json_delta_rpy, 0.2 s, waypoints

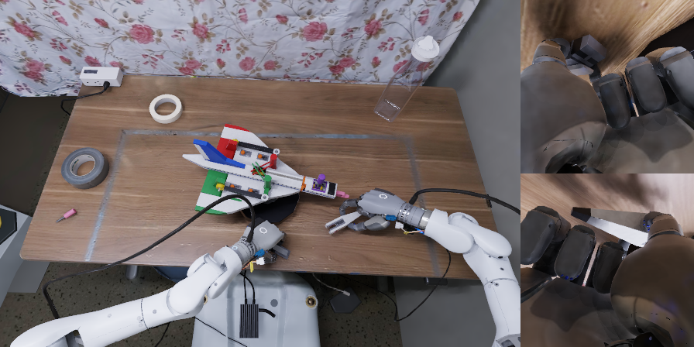R 428 -263 50, -18 47 -86, -91 -40 -2, 22, tips -37 -152 231, -36 -185 234, -13 -144 135, 8 -147 132, 28 -154 129. L 343 -51 10, -4 -12 -99, 94 -35 1, 25, tips -59 148 224, -60 184 225, -25 147 126, -5 154 128, 13 161 121. Camera 149 4 947, 43 0 -90, 2 -100 1

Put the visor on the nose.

{"right": {"position": {"x": 0.1, "y": -0.1, "z": -0.2}, "rotation": {"roll": 0.0, "pitch": -0.1, "yaw": 0.0}, "grip": 0.00, "thumb": {"thumb_x": -0.4, "thumb_y": 0.7, "thumb_z": 0.3}, "index": {"index_x": 0.2, "index_y": 0.5, "index_z": -0.1}, "ring": {"ring_x": 0.0, "ring_y": 0.0, "ring_z": -0.1}}, "left": {"position": {"x": -0.2, "y": 0.2, "z": 15.2}, "grip": 0.00, "thumb": {"thumb_x": -0.4, "thumb_y": -0.8, "thumb_z": 0.2}, "index": {"index_x": -0.1, "index_y": 0.2, "index_z": 0.0}}}
